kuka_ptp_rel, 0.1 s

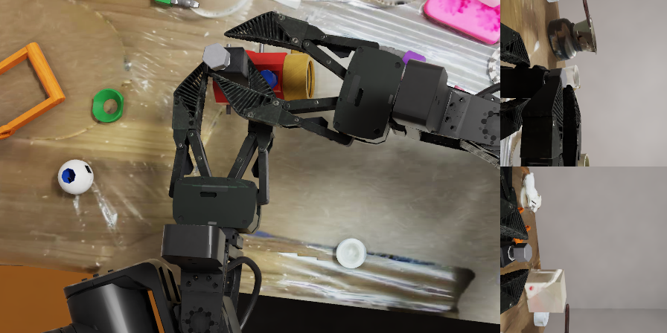R joints -38 -30 118 -53 -57 -72 13, 313 9 149, 29 96 4, 96 -29 0, 38. L joints 2 19 -70 -73 3 -27 68, 314 22 100, 99 -2 -10, -3 -99 -12, 39. Camera 146 -210 901, 8 25 -96, 2 -97 -25

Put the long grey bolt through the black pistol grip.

R: PTP_REL {A1 0.13, A2 -0.15, A3 0.02, A4 0.15, A5 -0.21, A6 -0.17, A7 0.21}
R: GRIP(39.4)
L: GRIP(0.0)
